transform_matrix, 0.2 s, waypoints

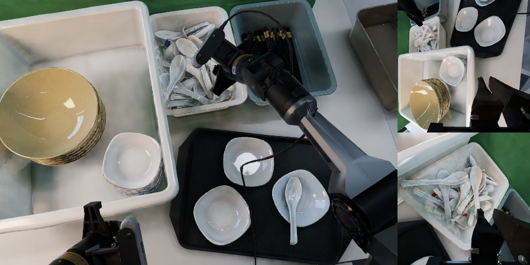R 524 -93 158, 59 17 -79, 66 -67 35, 27. L 178 141 213, 41 -36 -84, -91 -5 -42, 15. Camera 132 18 793, 34 -5 -94, -13 -99 0
right matrix: 0.466 0.657 0.593 0.524 0.722 -0.669 0.174 -0.093 0.511 0.348 -0.786 0.158; gripper: 0.027
left matrix: -0.107 -0.908 0.405 0.178 -0.934 -0.048 -0.355 0.141 0.342 -0.417 -0.842 0.213; gripper: 0.015

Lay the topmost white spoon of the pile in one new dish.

right matrix: 0.462 0.660 0.593 0.524 0.729 -0.663 0.170 -0.092 0.506 0.354 -0.787 0.157; gripper: 0.028
left matrix: -0.077 -0.910 0.408 0.175 -0.928 -0.084 -0.363 0.147 0.365 -0.406 -0.838 0.225
